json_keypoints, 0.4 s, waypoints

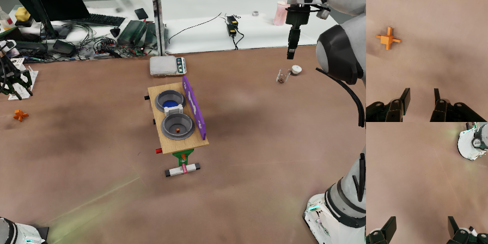R 500 -478 307, -44 4 -90, -79 45 41, 80. L 551 586 166, -14 -15 -98, 42 -90 8, 40. Camera -202 3 857, 62 -6 -79, -10 -99 0
{"right": {"points": [552.9, -482.6, 414.8, 539.4, -500.1, 286.7, 460.1, -455.4, 327.9]}, "left": {"points": [567.8, 604.8, 283.2, 564.2, 559.1, 168.2, 538.7, 613.4, 163.2]}}

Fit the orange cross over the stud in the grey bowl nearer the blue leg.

{"right": {"points": [603.1, -488.5, 399.9, 611.8, -546.5, 283.9, 518.9, -517.5, 305.2]}, "left": {"points": [586.4, 699.3, 243.7, 592.0, 670.2, 123.6, 579.2, 728.5, 123.8]}}
